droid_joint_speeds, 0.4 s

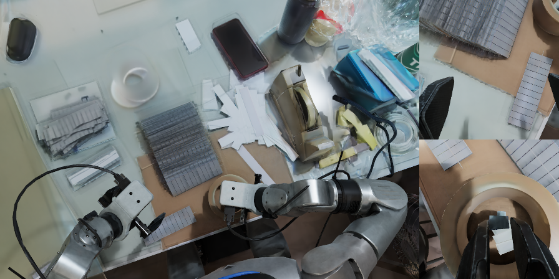R joints -30 -60 38 -50 73 62 -13, 172 -50 36, 24 54 -80, 90 -44 -2, 17. L joints -64 101 -55 -42 -80 45 -22, 217 119 106, 25 -52 -81, -89 -45 1, 82. Camera 157 1 837, 19 -6 -98, -31 -95 0

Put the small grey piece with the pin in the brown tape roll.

[0.01, 0.00, 0.03, 0.01, -0.05, -0.03, 0.02, 0.86, 0.00, 0.00, 0.00, 0.00, 0.00, 0.00, 0.00, 0.00]
